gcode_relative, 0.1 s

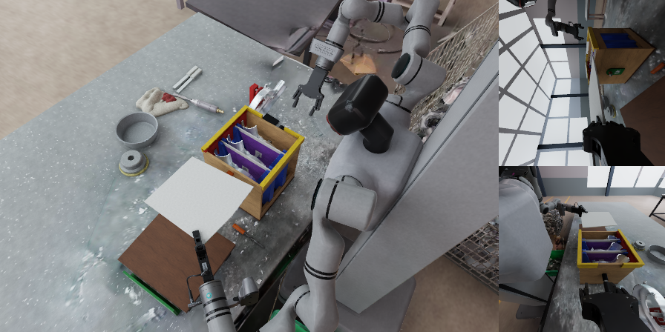R 258 -156 272, 3 64 -77, 100 -4 0, 59. L 278 387 249, 80 -60 -2, 0 4 -100, 5. Camera -27 595 1090, 31 -46 -83, -83 -56 0

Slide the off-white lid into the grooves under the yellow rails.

T1 G91 G1 X0.0 Y0.0 Z0.0 A0.0 B0.0 C0.0 S59.7
T2 G91 G1 X-0.1 Y-1.4 Z-1.8 A-0.1 B-0.6 C0.0 S0.0
